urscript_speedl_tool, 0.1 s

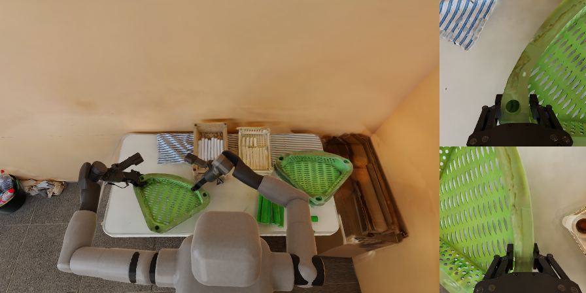R -108 1171 479, -51 86 -2, 45 29 84, 24. L -358 1174 517, 51 82 25, 52 -6 -85, 39. Camera 1259, 1 86 52, 100 -1 0

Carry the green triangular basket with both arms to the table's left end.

speedl(in_tool([0.117, -0.057, 0.140, -0.14, 0.04, 0.17]), a=5) # right
rq_move(232) # right
speedl(in_tool([-0.117, -0.152, -0.020, -0.09, 0.01, 0.17]), a=5) # left
rq_move(231) # left
